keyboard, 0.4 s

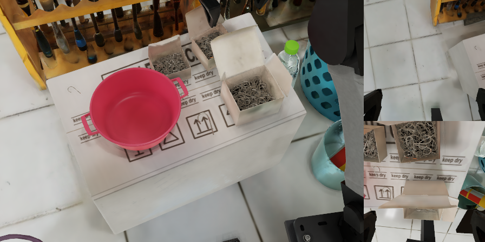R 94 547 513, 5 99 -9, 90 -1 44, 89. L -408 400 335, -7 88 46, 99 1 13, 90. Camera 714, 0 88 47, 100 0 0

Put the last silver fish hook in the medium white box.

esc
